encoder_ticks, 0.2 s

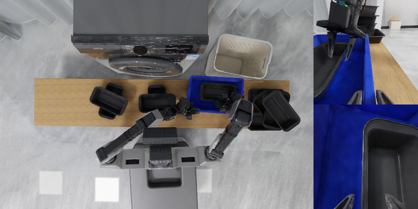R joints -25 113 -33 -23 29 -106, 295 -416 366, 31 21 -93, 95 -9 29, 35. L joints -61 158 -116 -12 -20 39, 227 -269 388, -9 -86 -49, -99 11 -1, 13. Camera 298 -15 1600, -1 2 -100, -4 -100 -2
1763,3332,1667,1787,2373,837,35,1356,3845,733,1912,1823,2490,13

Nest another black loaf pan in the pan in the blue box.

1751,3290,1667,1846,2378,832,52,1355,3847,731,1915,1826,2489,0
